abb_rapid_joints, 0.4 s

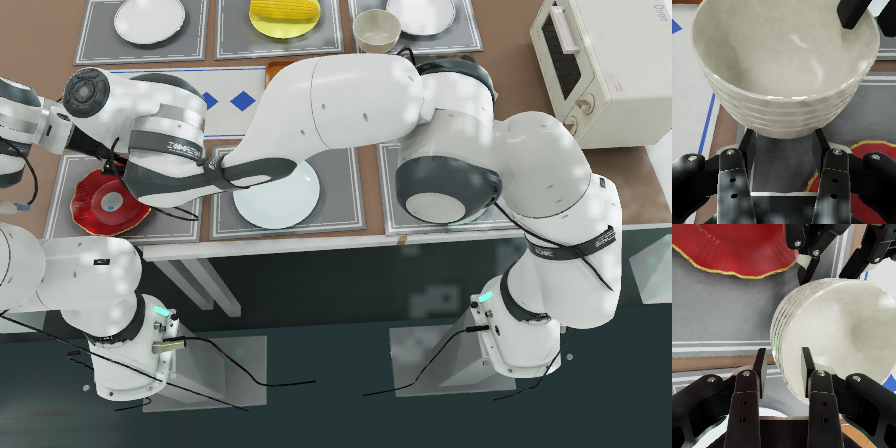R joints 71 37 2 -75 -20 115 -12, 266 295 107, 26 2 -96, 96 8 26, 31. L joints -3 -16 19 -160 -46 117 142, 323 362 43, 0 -74 -67, -100 0 0, 47. Camera -257 -12 931, 41 -2 -91, -5 -100 0
T_ROB_R: MoveAbsJ [71.1,36.5,2.5,-74.7,-20.3,115.5,-11.8], vmax, fine, tool0;
T_ROB_R: g_MoveTo 30.8;
T_ROB_L: MoveAbsJ [-2.9,-15.5,19.2,-159.7,-46.4,116.5,141.7], vmax, fine, tool0;
T_ROB_L: g_MoveTo 47.4;

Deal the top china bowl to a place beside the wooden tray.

T_ROB_R: MoveAbsJ [71.1,36.6,2.3,-74.6,-20.2,115.6,-11.9], vmax, fine, tool0;
T_ROB_R: g_MoveTo 0.3;
T_ROB_L: g_MoveTo 46.9;
